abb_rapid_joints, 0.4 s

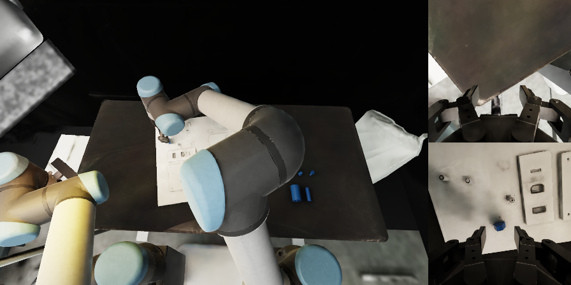R joints -148 -57 90 -123 -90 122, 484 216 68, 0 0 -100, -100 -1 0, 40. L joints -157 -119 143 -113 -90 58, 180 469 143, 0 0 -100, -58 -81 0, 58. Camera -16 2 894, 49 2 -87, 2 -100 -2
T_ROB_R: MoveAbsJ [-147.6,-57.1,90.4,-123.2,-90.0,122.0], vmax, fine, tool0;
T_ROB_R: g_MoveTo 40.4;
T_ROB_L: MoveAbsJ [-157.2,-119.4,142.8,-113.4,-90.3,58.3], vmax, fine, tool0;
T_ROB_L: g_MoveTo 57.9;

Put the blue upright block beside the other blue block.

T_ROB_R: MoveAbsJ [-147.5,-56.5,90.6,-124.0,-90.0,119.4], vmax, fine, tool0;
T_ROB_R: g_MoveTo 40.6;
T_ROB_L: g_MoveTo 57.6;
